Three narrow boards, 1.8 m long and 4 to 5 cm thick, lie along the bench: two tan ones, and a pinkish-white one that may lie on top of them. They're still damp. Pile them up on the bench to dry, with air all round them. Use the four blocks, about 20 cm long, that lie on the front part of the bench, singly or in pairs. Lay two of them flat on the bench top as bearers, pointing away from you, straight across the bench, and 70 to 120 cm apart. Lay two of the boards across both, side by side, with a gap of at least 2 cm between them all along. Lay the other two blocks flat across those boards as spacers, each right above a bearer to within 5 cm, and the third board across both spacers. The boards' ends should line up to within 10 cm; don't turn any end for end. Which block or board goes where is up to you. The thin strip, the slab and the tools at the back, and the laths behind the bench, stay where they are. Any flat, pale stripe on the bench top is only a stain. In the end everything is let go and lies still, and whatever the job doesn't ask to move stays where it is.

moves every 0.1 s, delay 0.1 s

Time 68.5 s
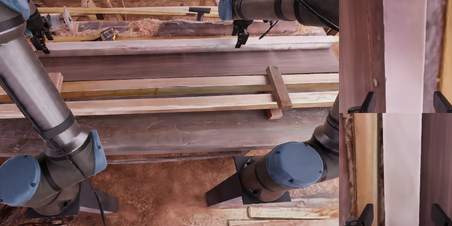C563 R584680437500600500506500400077 L372681424500600500494500600077

R500504500 L500504500
R500504499 L500504500
R500504499 L501503499
R500504500 L501504499
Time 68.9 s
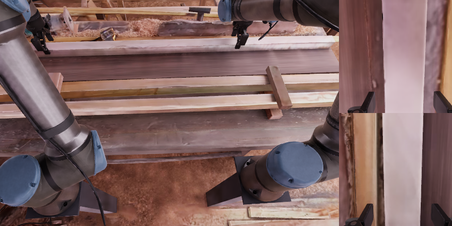C563 R584682437500600500506500400077 L372682424500600500494500600077

R500504500 L501503499
R500504500 L500503500
R500503500 L501503500
R500503500 L501504499
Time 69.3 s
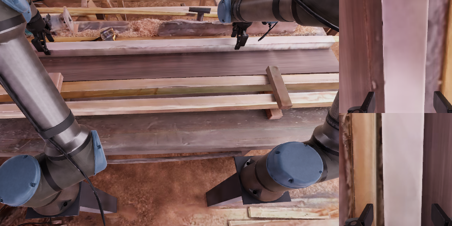C563 R584683437500600500506500400077 L372683424500600500494500600077

R500504499 L501503499
R500504500 L501503499
R500504499 L500503500
R500503500 L500503500
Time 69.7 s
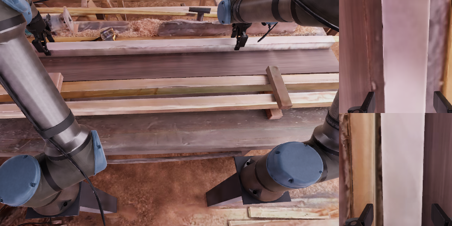C563 R584684437500600500506500400077 L372684424500600500494500600077

L501502500
L501501499
hold
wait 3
R500500500500500500460 L500500500500500500460
